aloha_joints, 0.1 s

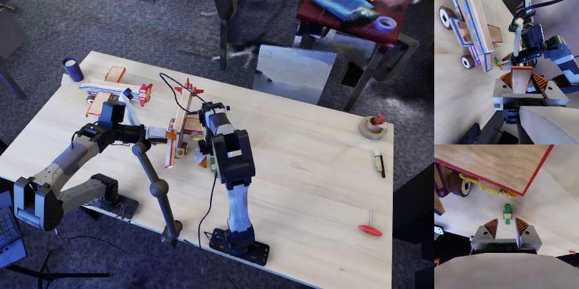R joints 33 111 83 -71 -4 1, 257 -66 47, -18 -4 -98, 53 -85 -6, 57. L joints -3 47 35 -30 54 -33, 217 84 202, 38 -83 -40, -15 -49 86, 63. Camera -246 -248 1037, 51 17 -85, 32 -95 0
[-0.052, 0.825, 0.610, -0.528, 0.941, -0.584, 0.66, 0.579, 1.942, 1.449, -1.235, -0.073, 0.009, 0.59]

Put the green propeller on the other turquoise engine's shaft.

[-0.065, 0.824, 0.607, -0.420, 1.028, -0.594, 0.23, 0.598, 1.975, 1.472, -1.227, -0.023, 0.037, 0.60]
